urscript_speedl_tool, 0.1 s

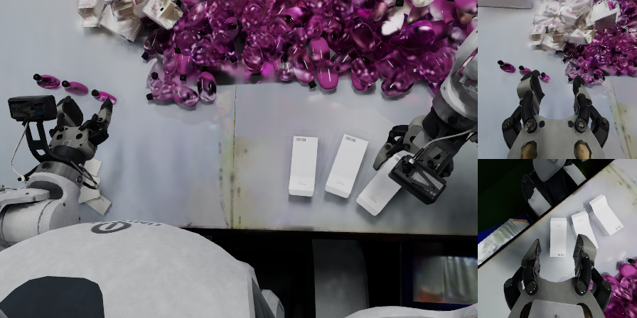R 112 753 50, -45 71 -55, -77 0 63, 67. L -430 706 187, 4 47 88, 100 -6 -1, 60. Camera 854, -20 97 11, 98 21 0

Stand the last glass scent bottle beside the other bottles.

speedl(in_tool([0.000, 0.000, 0.000, 0.00, 0.00, 0.00]), a=5) # right
rq_move(115) # right
speedl(in_tool([0.112, 0.057, -0.049, 0.36, -0.27, -0.21]), a=5) # left
rq_move(127) # left
